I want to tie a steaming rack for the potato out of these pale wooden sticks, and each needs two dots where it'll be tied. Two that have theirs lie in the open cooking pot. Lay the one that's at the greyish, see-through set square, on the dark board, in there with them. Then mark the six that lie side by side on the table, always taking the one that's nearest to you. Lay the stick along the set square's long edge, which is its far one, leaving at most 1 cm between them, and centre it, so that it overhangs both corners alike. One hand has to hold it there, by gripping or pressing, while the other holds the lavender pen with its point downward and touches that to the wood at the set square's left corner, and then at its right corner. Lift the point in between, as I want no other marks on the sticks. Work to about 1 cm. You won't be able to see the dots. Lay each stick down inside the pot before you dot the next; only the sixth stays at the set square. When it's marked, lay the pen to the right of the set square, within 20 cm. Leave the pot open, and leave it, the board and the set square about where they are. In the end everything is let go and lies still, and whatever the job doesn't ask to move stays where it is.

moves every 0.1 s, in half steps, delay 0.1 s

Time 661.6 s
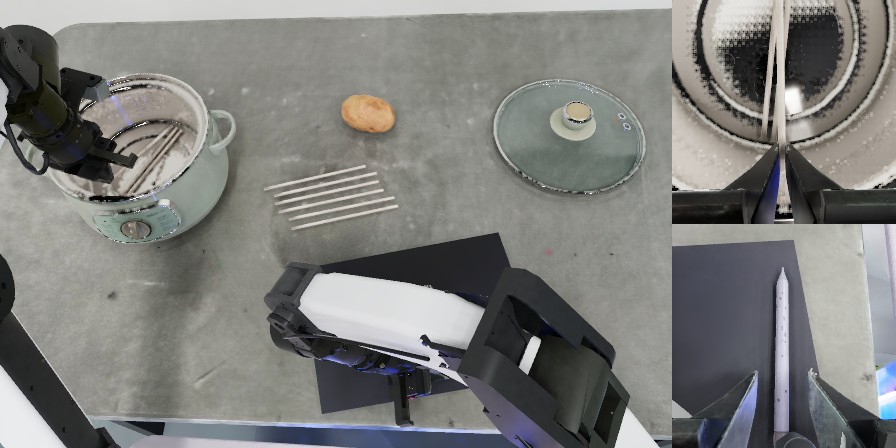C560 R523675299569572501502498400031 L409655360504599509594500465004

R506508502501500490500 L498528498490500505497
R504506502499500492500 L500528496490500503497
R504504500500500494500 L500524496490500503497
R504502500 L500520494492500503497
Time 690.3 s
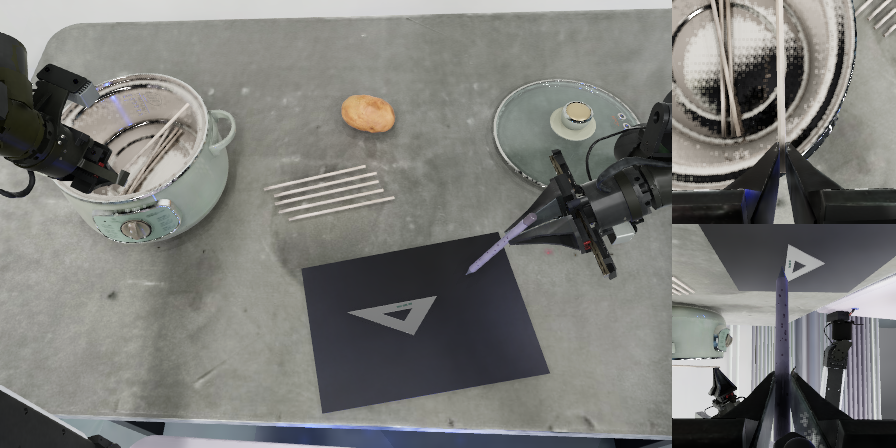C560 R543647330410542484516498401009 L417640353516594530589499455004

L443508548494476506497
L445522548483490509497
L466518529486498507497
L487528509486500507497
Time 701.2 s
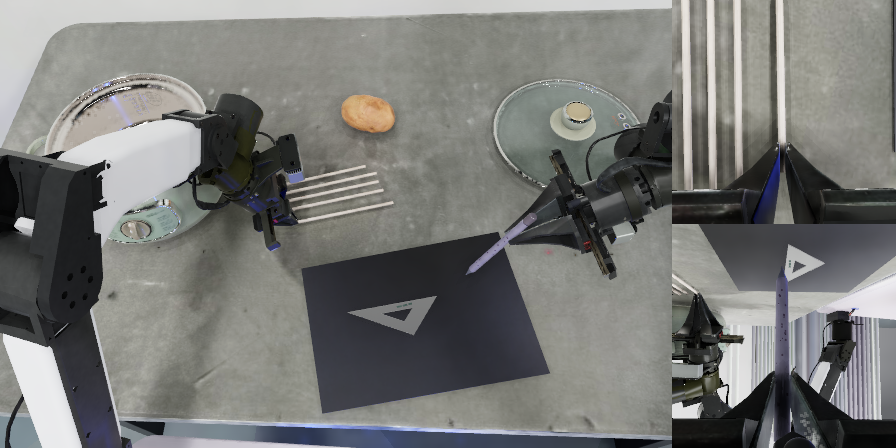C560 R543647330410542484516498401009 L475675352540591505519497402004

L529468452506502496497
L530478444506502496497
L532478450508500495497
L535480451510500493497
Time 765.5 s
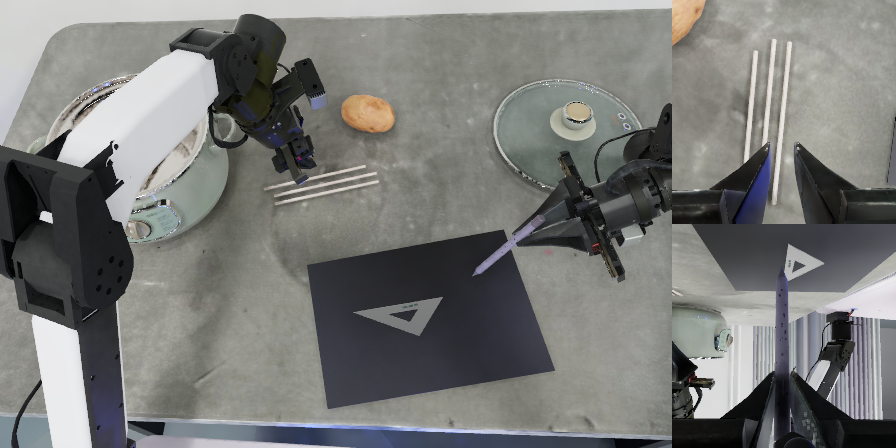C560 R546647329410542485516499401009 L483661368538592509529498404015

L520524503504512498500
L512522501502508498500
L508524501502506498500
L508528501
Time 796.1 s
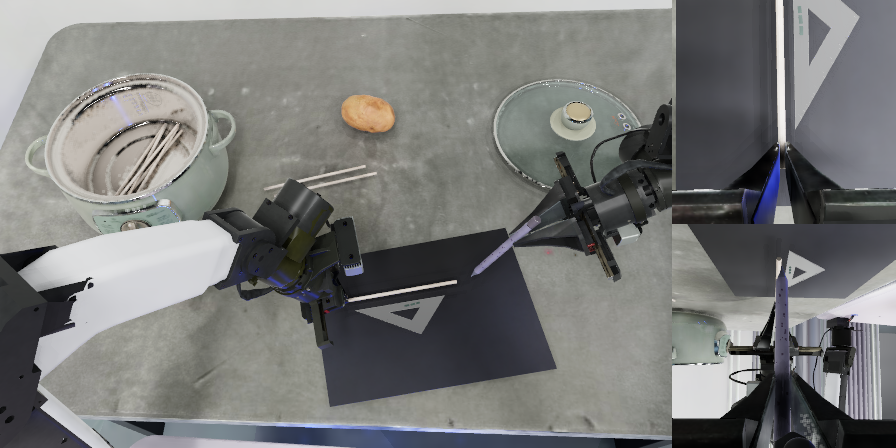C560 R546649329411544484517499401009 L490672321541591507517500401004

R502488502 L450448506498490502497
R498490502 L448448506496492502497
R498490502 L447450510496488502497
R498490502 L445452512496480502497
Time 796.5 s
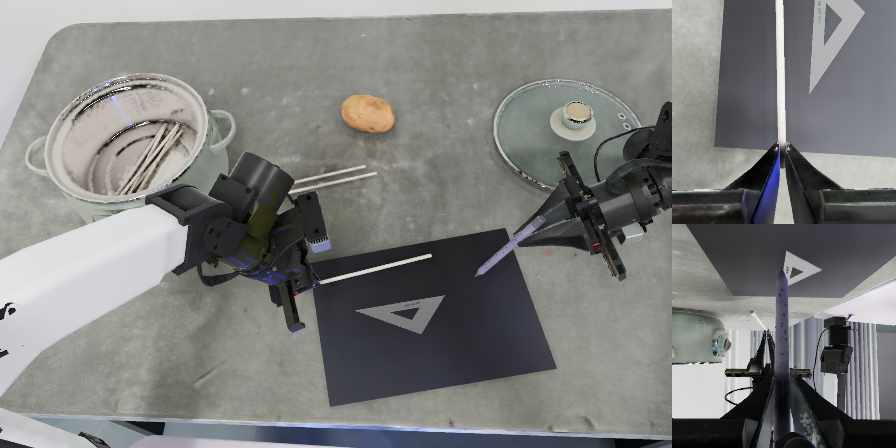C560 R546648329411544484517499401009 L481661323541591510525500403004

R498490502 L447456512496478502497
R498490502 L445456516498478504497
R498494502 L441456518498478504497
R500496500 L439456518498478504497
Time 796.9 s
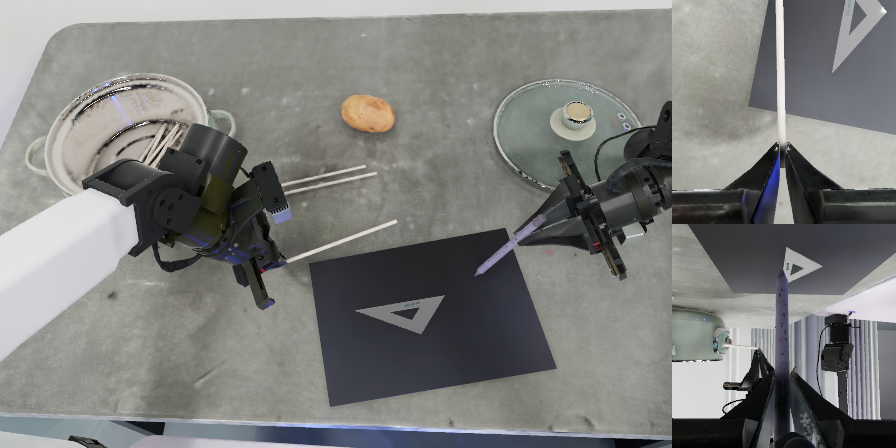C560 R546648329411542485516498401009 L471652327538591516538500408004

L461474509496486502497
L459480511496486502497
L447476520496482502497
L438466527498480502497
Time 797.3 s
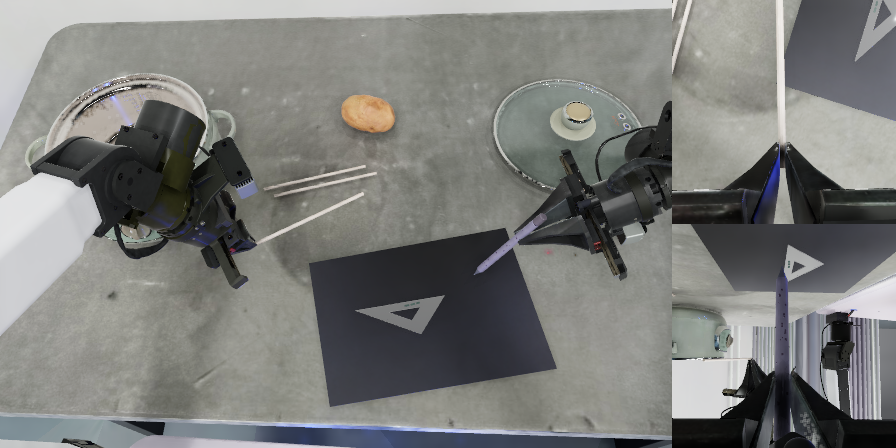C560 R546647330410542485516499401009 L461646331536591519549499413004

L463480513498490502497
L461488513498488502497
L447486522496482502497
L442480526498478502497
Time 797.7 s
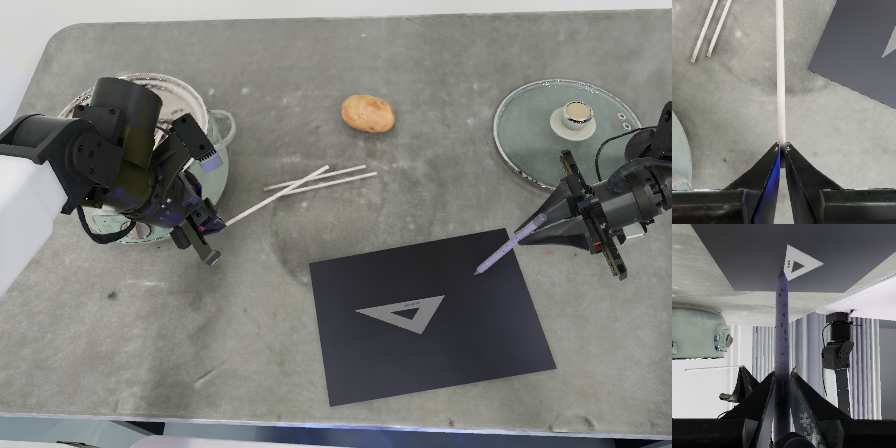C560 R546647329410542485516499401009 L452642336532592523559499419004

L442486526498478502497
L438488529496474502497
L440492530496474502497
L440494530498474502497
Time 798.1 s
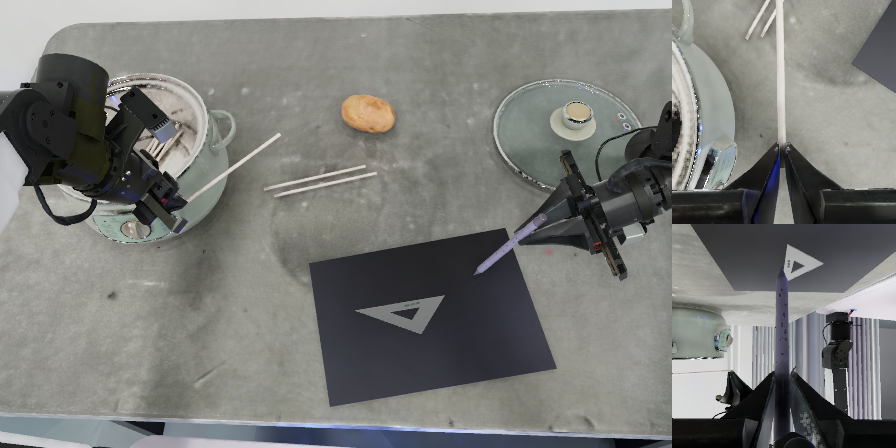C560 R546647329410542485516499401009 L441639342528592527571499430004

L434498533498474502497
L434498533496474504497
L434500535496472504497
L432500535496468502497
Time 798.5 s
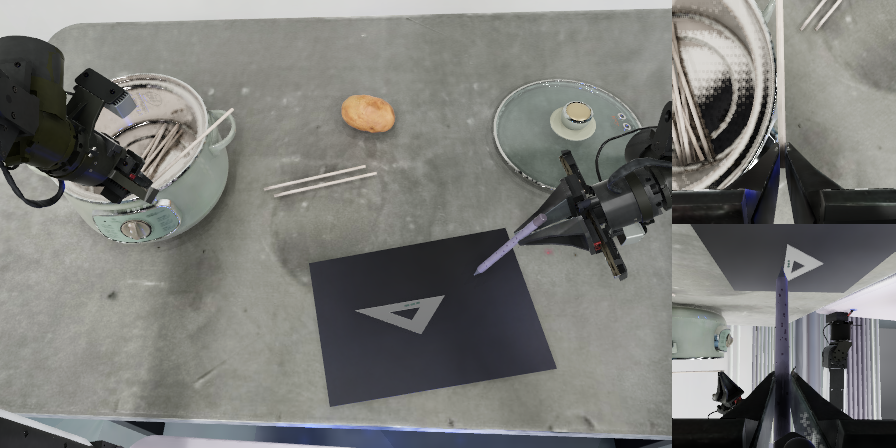C560 R546647329410542485516499401009 L429638349522592531582500443004

L446502526498472502497
L448504526498470502497
L444506532498466502497
L438522535485474509497
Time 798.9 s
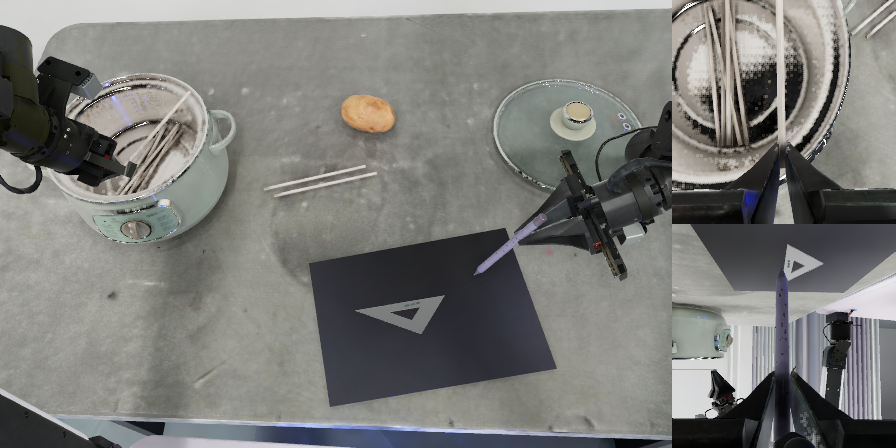C560 R546647329410542485516499401009 L418639355515593534592499460004

L440536532473488512497
L463532513477496510497
L484542495477500510497
L496548494477502510497
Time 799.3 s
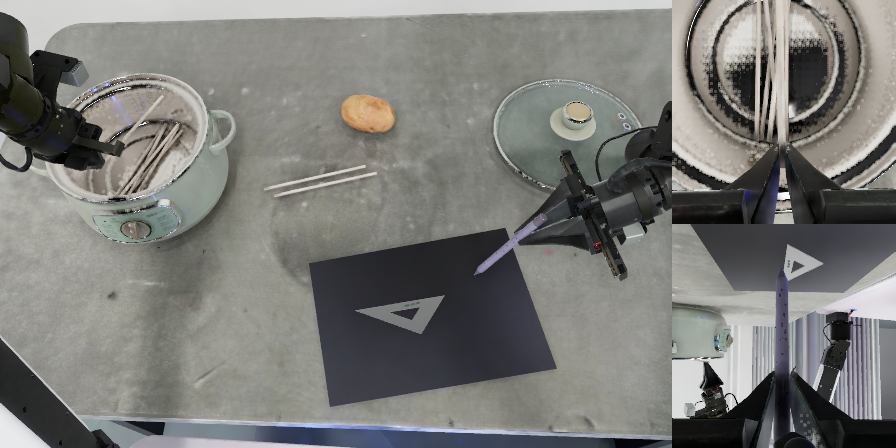C560 R546647329410542485516499401009 L411644360508597522594500466004

L498556494475502510497
L497536492482500507497
L498526494488500507497
L498526496490500505497
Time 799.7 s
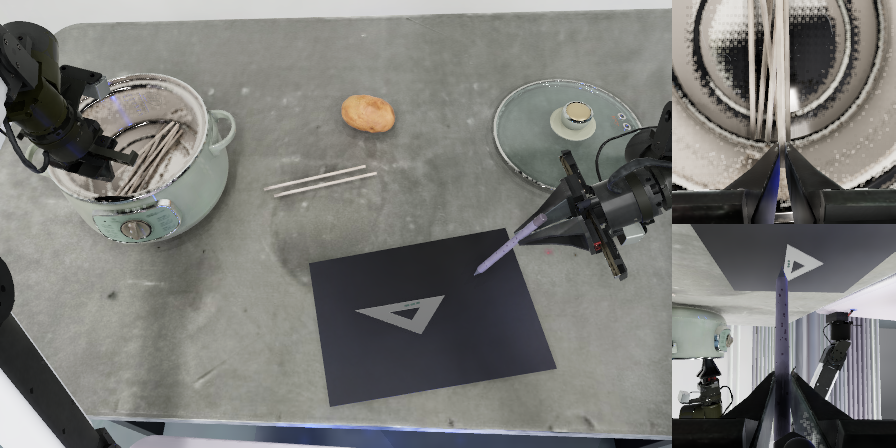C560 R546647329410542485516499401009 L411652359505599511594500465004

L498528496488500505497
L498524496490498505497
L496522494490498505497
L496520494490500505497
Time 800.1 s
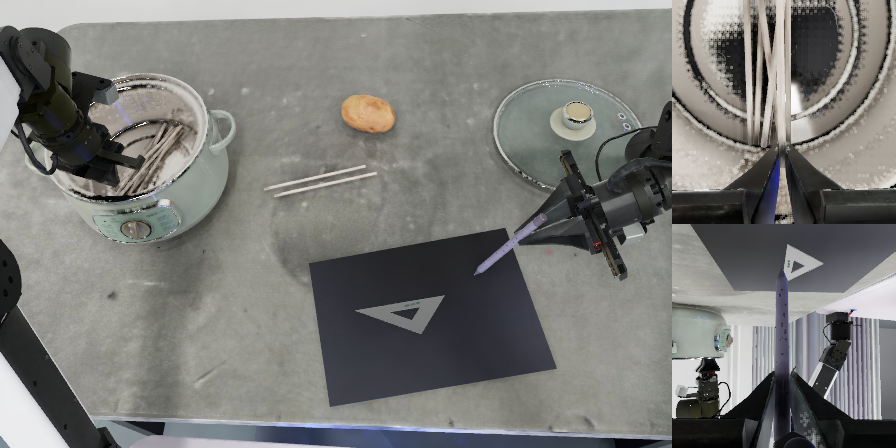C560 R546647329410542485516499401009 L411656360504600507594499465004

L498522494490500505497
L498522494490500505497
L498518494492500505497
L497512492494500502497
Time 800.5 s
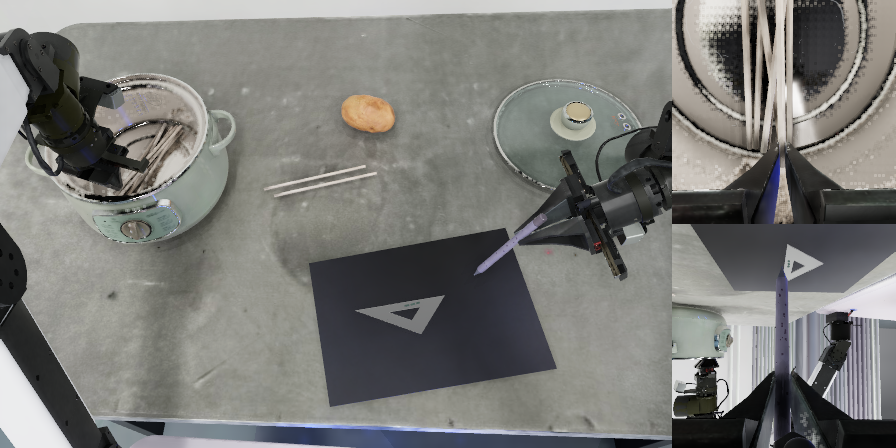C560 R546647329410542485516499401009 L411659360502600504593499465004

L498508494
L498508494
L498508494
L498508494
L498506494
L498504494
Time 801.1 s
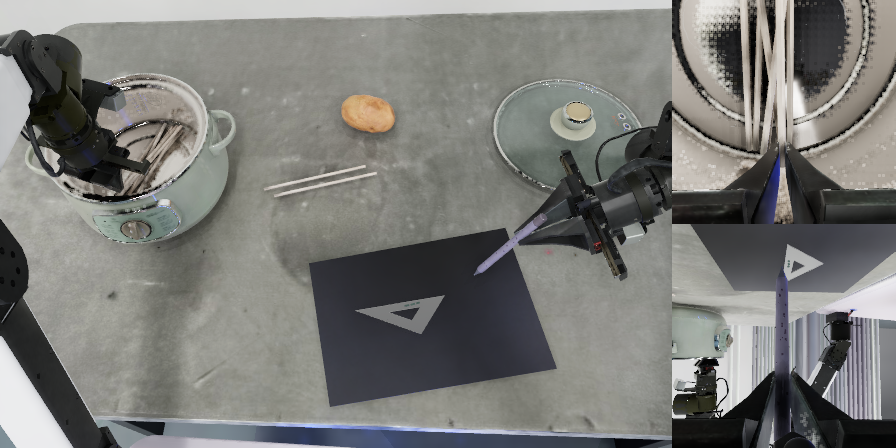C560 R546647329410542485516499401009 L411659359502600503593499464004

L500502494
L498502496
hold
hold
hold
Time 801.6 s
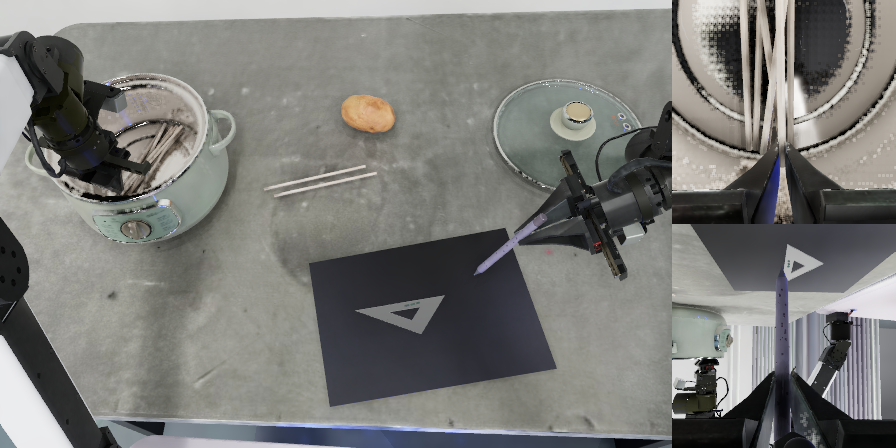C560 R546647329410542485516499401009 L410660359501600502593500464004

hold
hold
L500498500500500500514
L500500500500500500512
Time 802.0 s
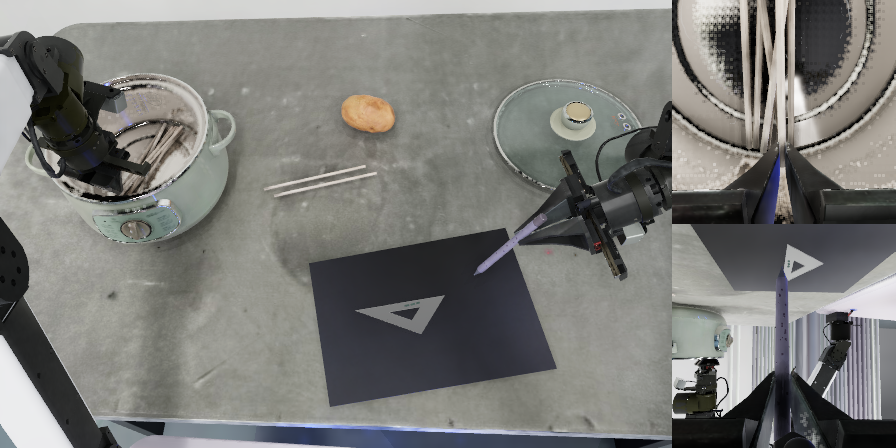C560 R546647329410542485516499401009 L410660359501600501594500465007

L502498502502500500508
L502498506
L502498504
L502496504
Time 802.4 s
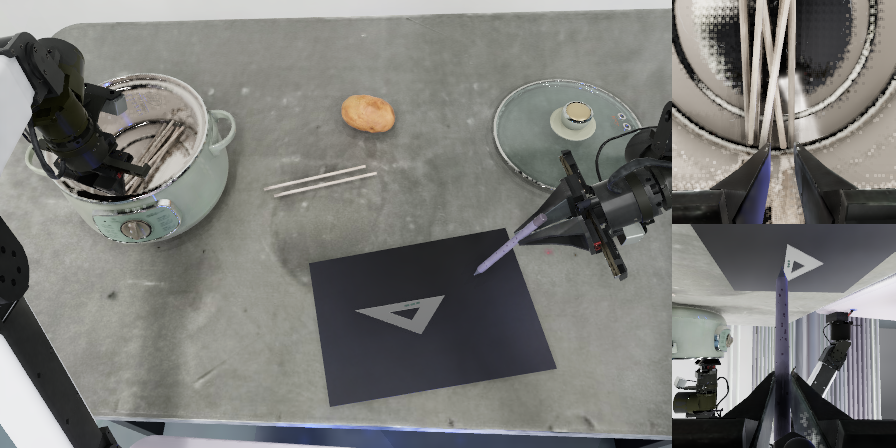C560 R546647329410542485516499401009 L410660358501600501594500465015

L502468504508500497500
L502440504516500493500
L504412500527502488500
L508404495533506486500
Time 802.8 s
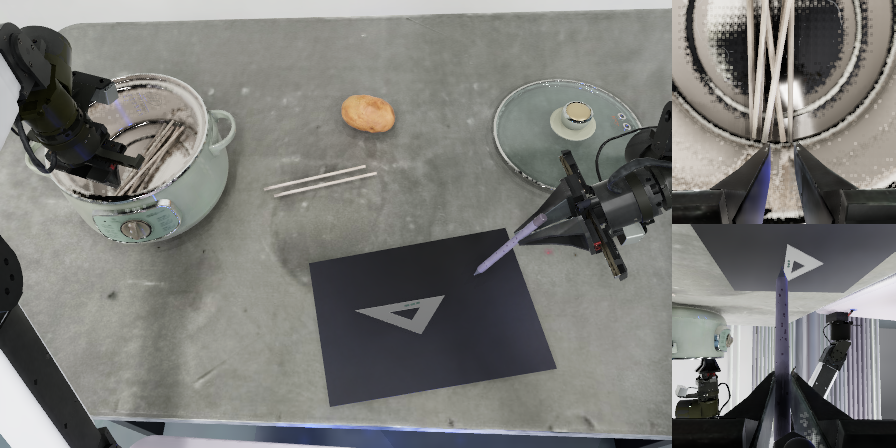C560 R546647329410542485516499401009 L410650359504599511594500466015

L536430501529512488500
L561460510521516490500
L565482511515514491500
L563490513512522493500
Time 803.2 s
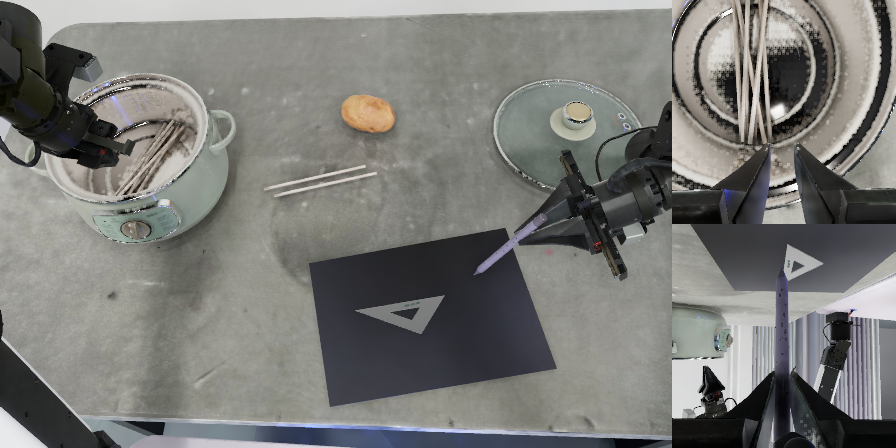C560 R546647329410542485516499401009 L419640359513596525591499458015

L567492517508530495500
L555498514504528496500
L557500512502526498500
L565502511502526498500
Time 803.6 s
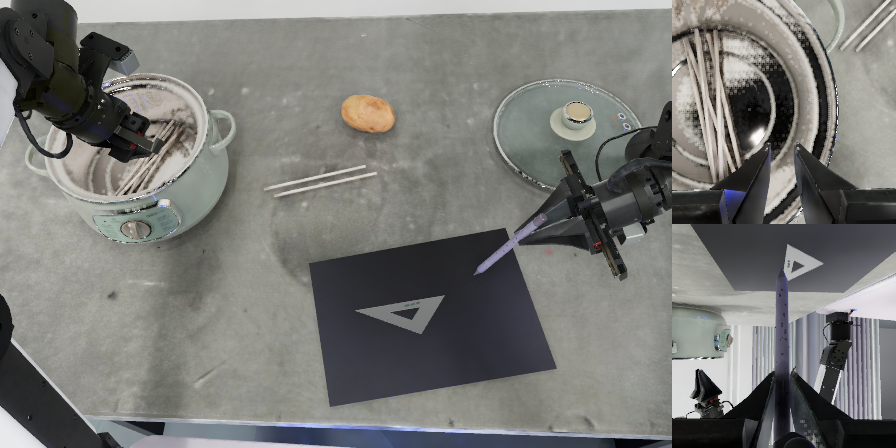C560 R546647329410542485516499401009 L430639362519595526583499444015

L577502512504530498500
L575504515504528496500
L576504519504528496500
L578506518504528496500
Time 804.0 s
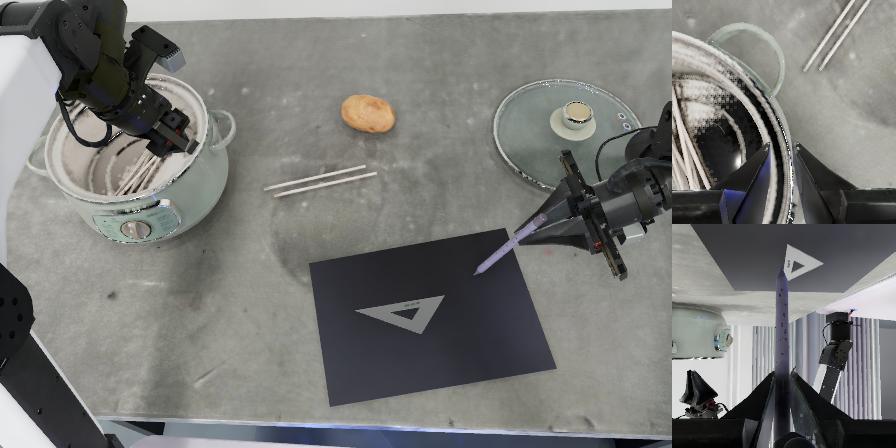C560 R546647329410542485516499401009 L445640364525594523572498430015

L553504510502520498500
L553506510502522498500
L561510514504526498500
L571514513502530496500
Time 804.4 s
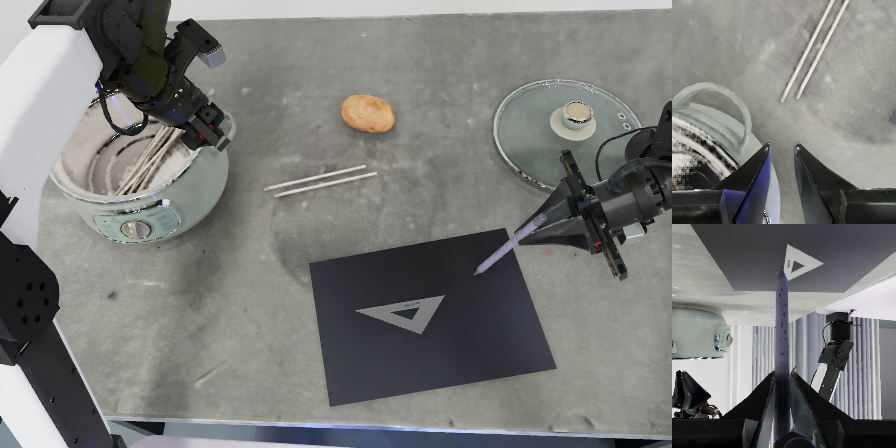C560 R546647329410542485516499401009 L456642367529593520561498421015

L571518513504528496500
L569524513504526498500
L567522513504526498500
L563534513502524496500
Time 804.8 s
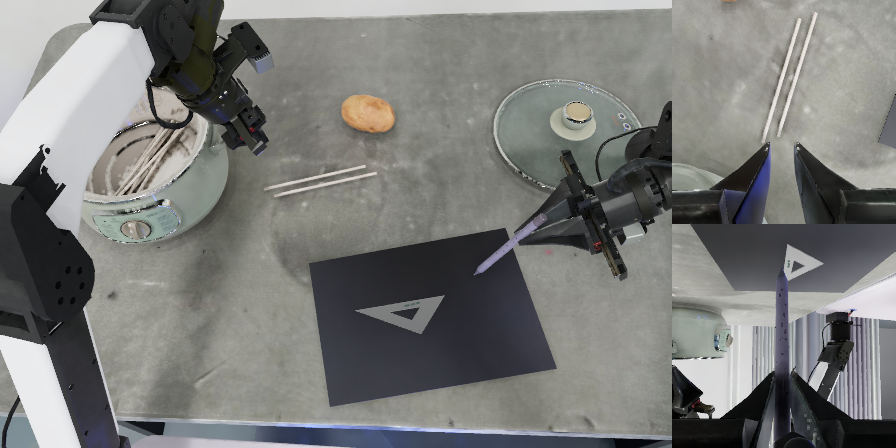C560 R546647329410542485516499401009 L469646369534593516547498412015

L557544512502520496500
L559552512502520498500
L543534509504516498500
L535540508504518496500
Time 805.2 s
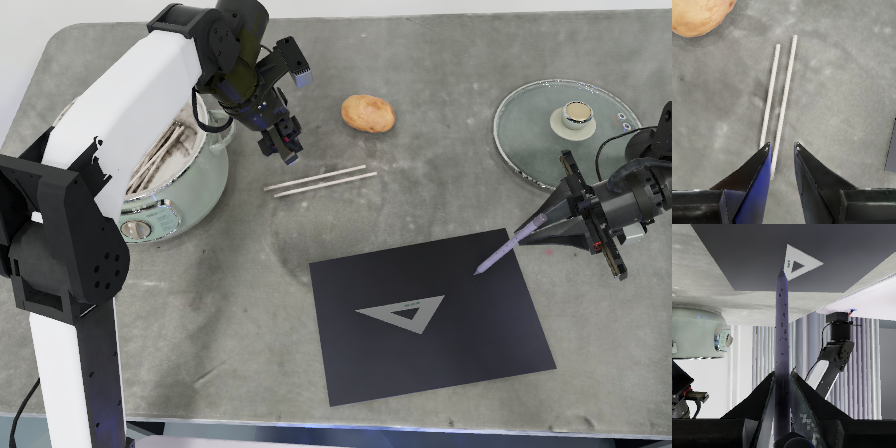C560 R546647329410542485516499401009 L479654371536592512536498407015

L531550510504518496500
L535560508502520498500
L532550504502518498500
L522538502502514496500
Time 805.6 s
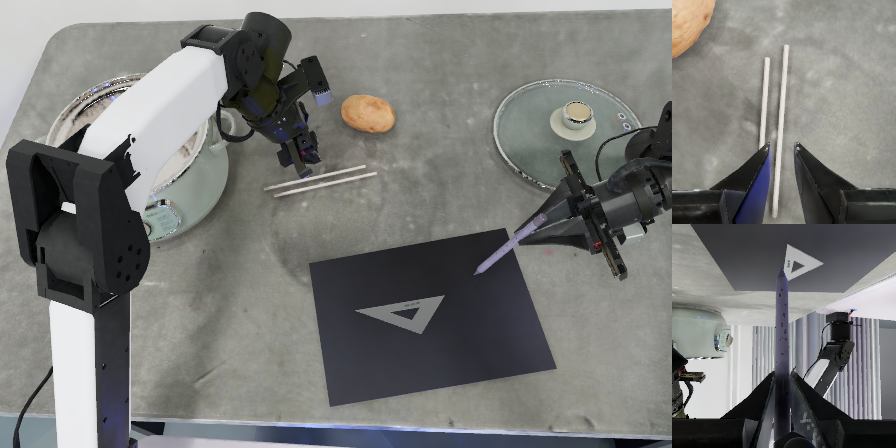C560 R546647329410542485516499401009 L484663372538592510527499404015

L512534503502508498500
L506530502500506498500
L506526502
L506522500
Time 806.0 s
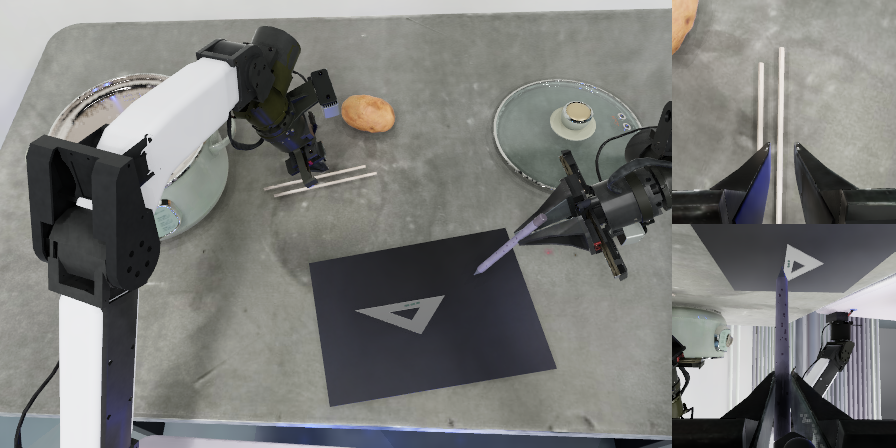C560 R546647329410542485516499401009 L485668372539591509524499403015

L504520500500504498500
L506520500
L506520500500506498500
L504518500
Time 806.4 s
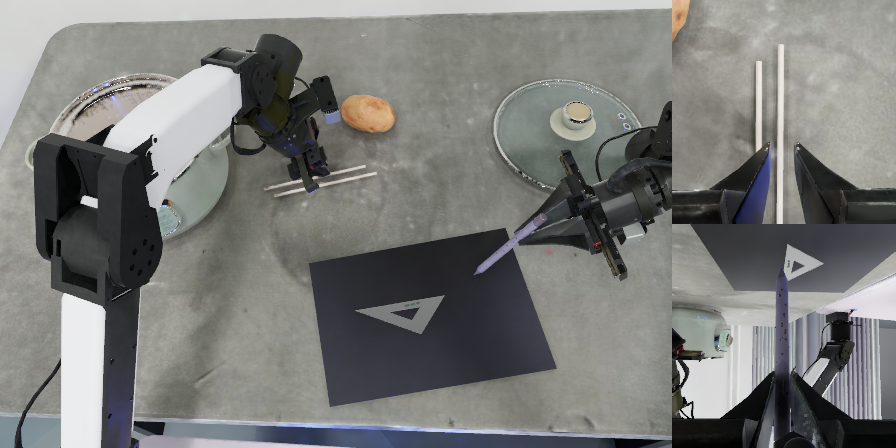C560 R546647329410542485516499401009 L486671373540591508523499403015

L504512500
L504506500
L502506498
L502504500
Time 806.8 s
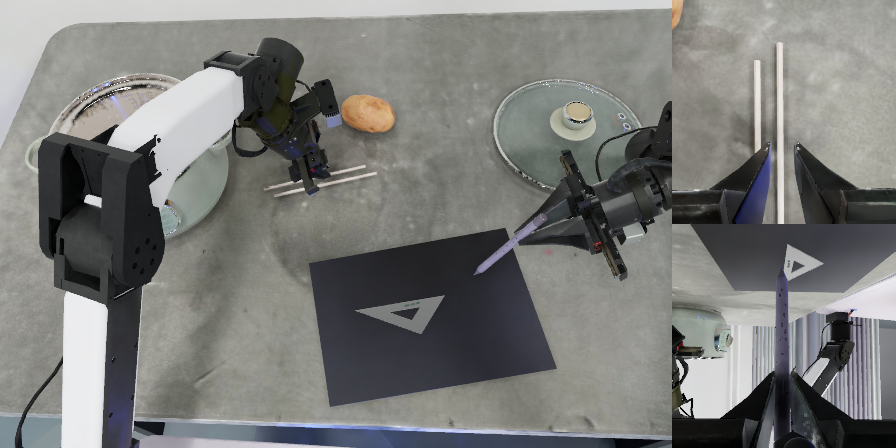C560 R546647329410542485516499401009 L486672373540591508522499402015

L502504500
hold
hold
hold
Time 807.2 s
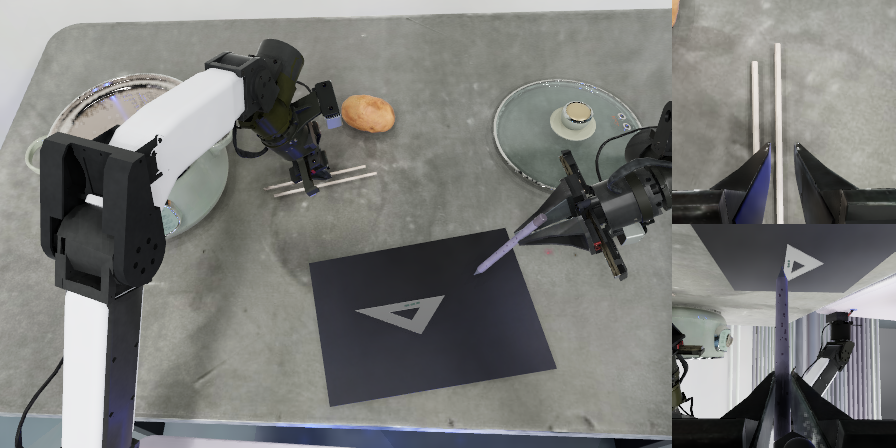C560 R546647329410542485516499401009 L486673372541591507521499402015

hold
L502512500
L502522500
L502526500
L500520500
L500516500
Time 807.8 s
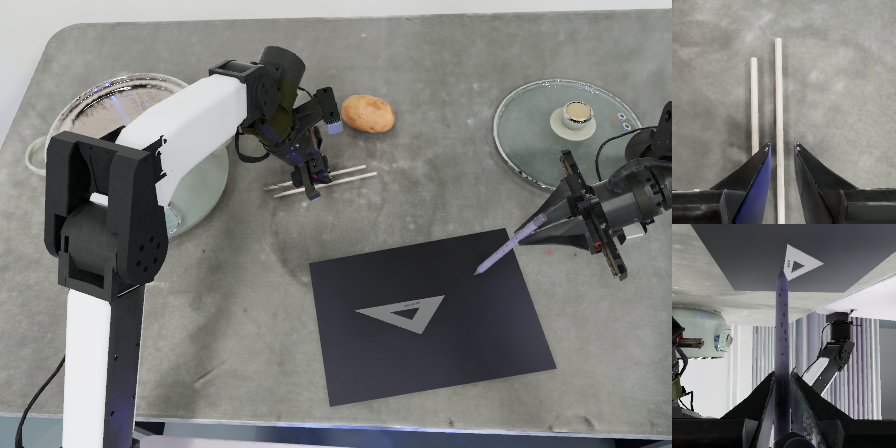C560 R546647329410542485516499401009 L487676373541591507521499402015

L502516500
L502518500
L500516498
L500514498
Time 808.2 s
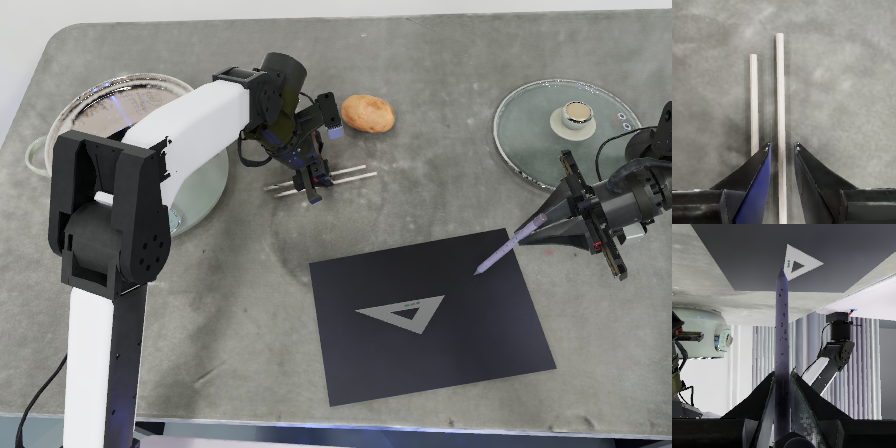C560 R546647329410542485516499401009 L487679373541591508521499402015

L500508498
L500504498
L500504498
L500504498
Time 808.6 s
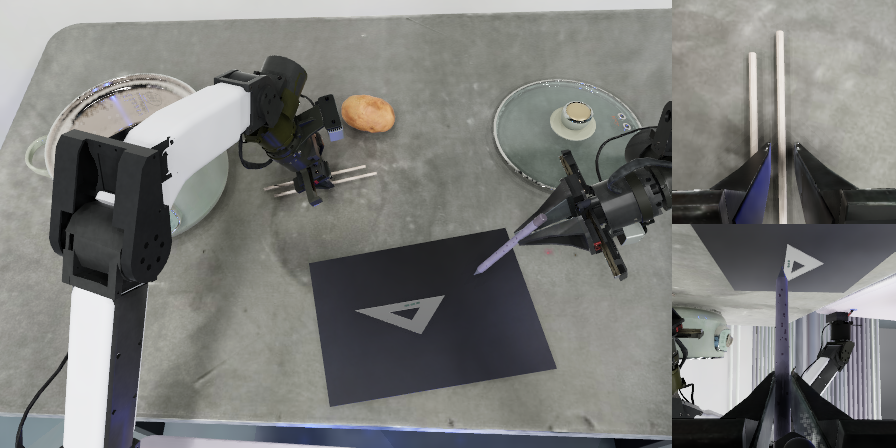C560 R546647329410542485516499401009 L487680373541591508521499402015

L500504498
L500504498
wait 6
L500502498500498502485
L500502498500498502485
L499502492
L499502492
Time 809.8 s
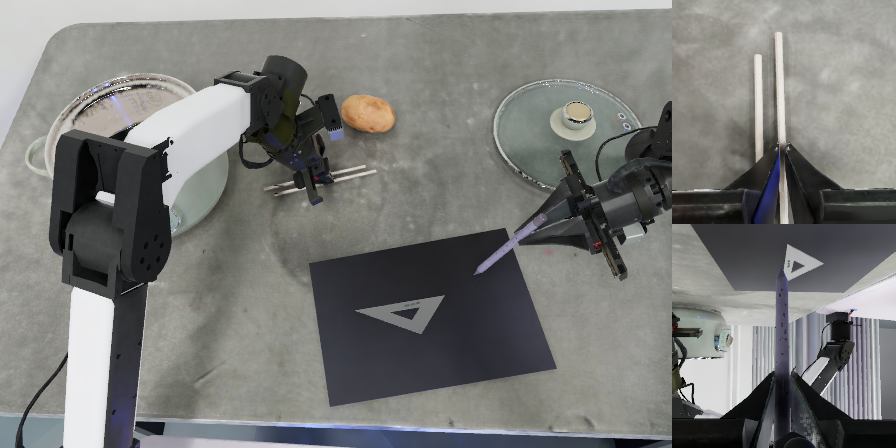C560 R546647329410542485516499401009 L487680374541591510521501402004

L500502494
L498494494
L498486494
L509470479
L518454467
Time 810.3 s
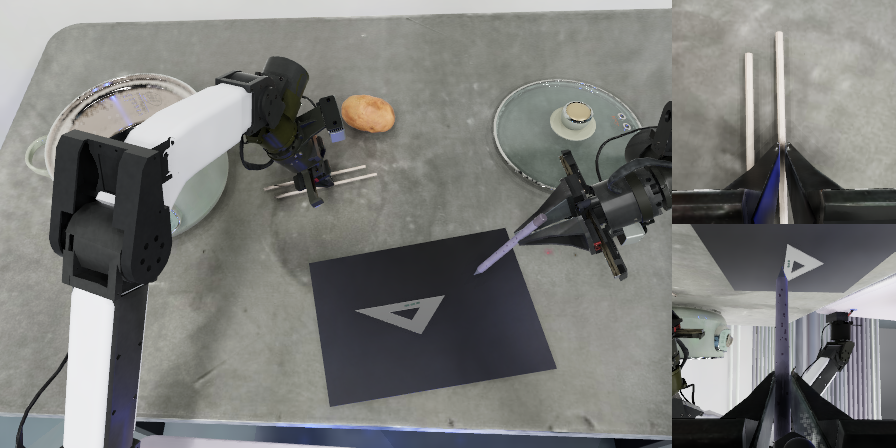C560 R546647329410542485516499401009 L487680370539592506521497402004

L531454456506502498497
L537466453508502495497
L539476451506502496497
L528478474508500495497
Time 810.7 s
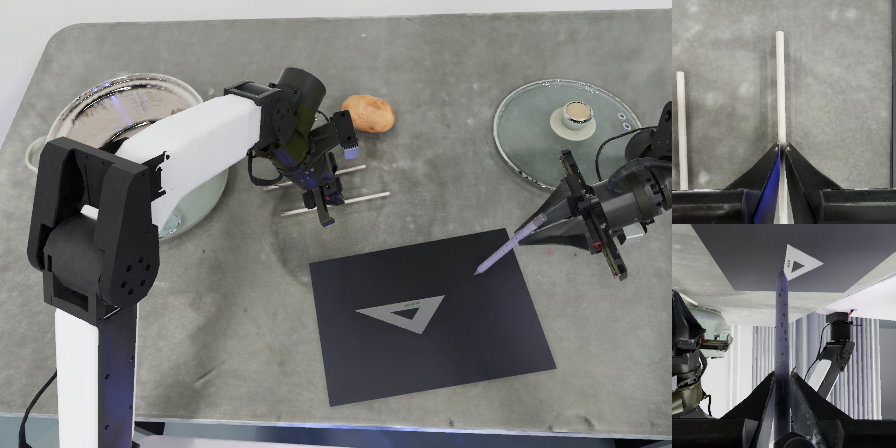C560 R546647329410542485516499401009 L493675357539592503518496402004

L528478474508500495497
L530482466508500497497
L541480451508502495497
L532480472508500495497
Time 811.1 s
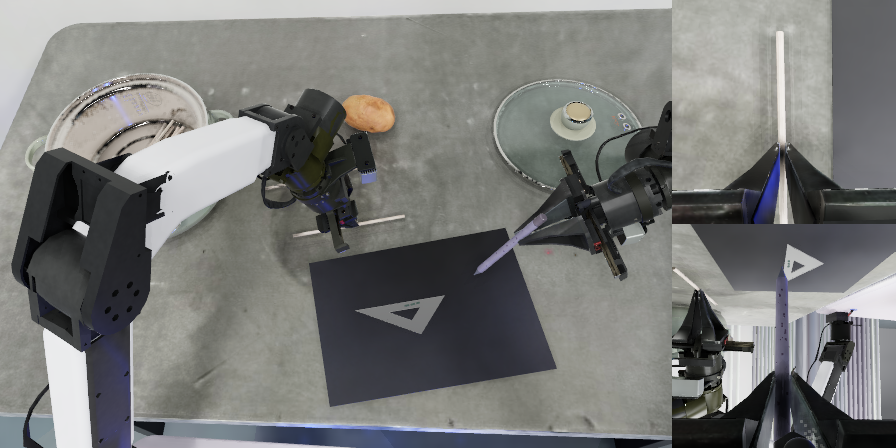C560 R546647329410542485516499401009 L498675347538592502516496401004

L530480476508498495497
L532484466508500495497
L543484451508502493497
L534482471508500493497
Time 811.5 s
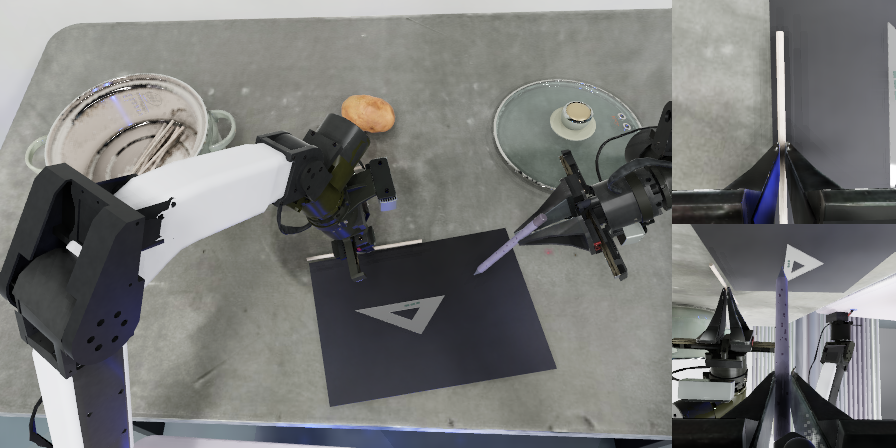C560 R546647329410542485516499401009 L504675336538592502514496401004

L530484476508498493497
L530486476508498493497
L534486471508500493497
L529486482508498493497
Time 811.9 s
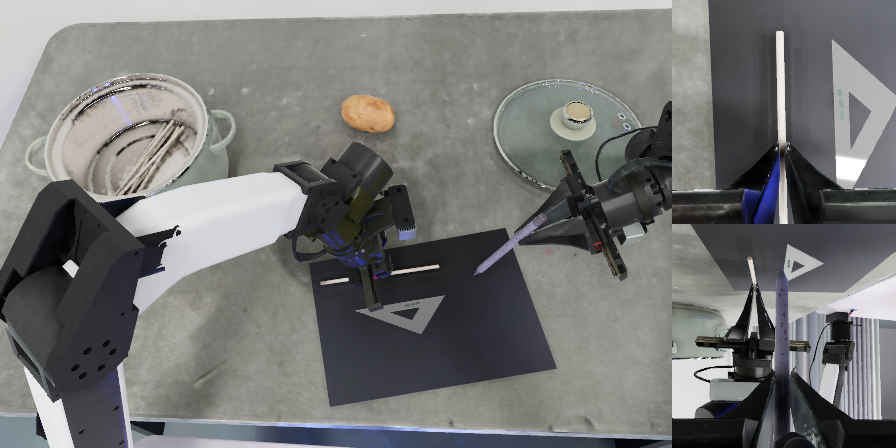C560 R546647329410542485516499401009 L508675328538592502512497401004

L522490492508496493497
L520494499508496493497
L518494503508498493497
L516492505508498493497
